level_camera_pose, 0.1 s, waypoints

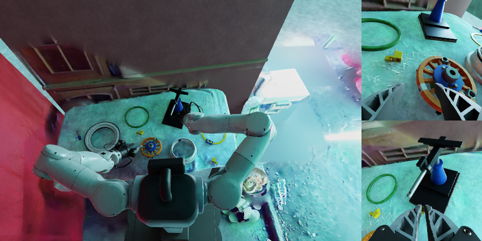R -3 1094 669, -33 70 64, 95 25 21, 7. L -278 1241 535, 51 59 62, 85 -25 -46, 44. Camera 1320, 0 86 50, 100 0 0
R499774417467570564595525521007 L431810384551559562585475454044

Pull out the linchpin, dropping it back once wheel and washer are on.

R502774416461571559592529527000 L431810384551560562585475454045
